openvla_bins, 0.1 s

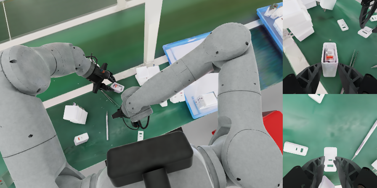R -76 78 781, -23 20 95, -88 37 -29, 23. L -139 -38 823, 53 40 75, -28 92 -29, 28. Camera 823, 0 -31 -95

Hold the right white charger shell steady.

128 119 122 138 116 108 59 128 128 128 128 128 128 49
